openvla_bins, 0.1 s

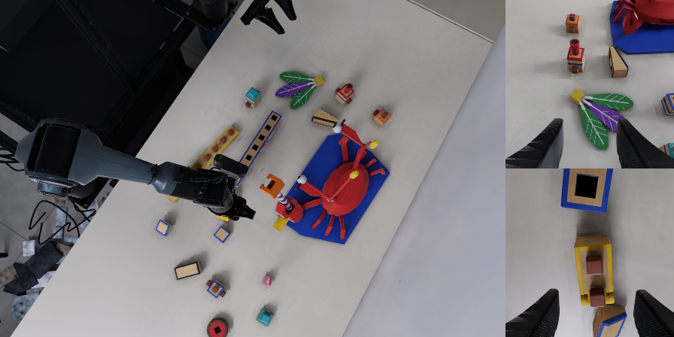R -68 88 885, 4 24 97, 91 40 -14, 52. L 76 -346 852, 61 60 52, -63 76 -15, 41. Camera 964, 0 -21 -98

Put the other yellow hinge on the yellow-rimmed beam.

128 128 131 128 127 125 132 128 128 128 128 128 128 108
